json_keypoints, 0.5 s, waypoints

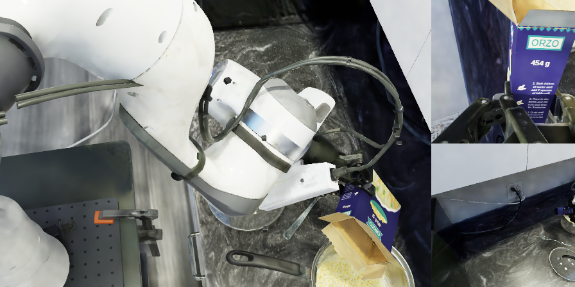R 592 -11 188, 69 -32 -66, -62 21 -75, 40. Camera 286 -337 943, 9 52 -85, 98 -18 0
{"arm": {"points": [509.6, 26.4, 266.9, 610.6, -17.8, 210.9, 573.2, -5.1, 165.6]}}

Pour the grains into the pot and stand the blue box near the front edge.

{"arm": {"points": [512.3, 26.7, 265.1, 600.9, -13.0, 193.8, 588.2, -8.6, 178.4]}}
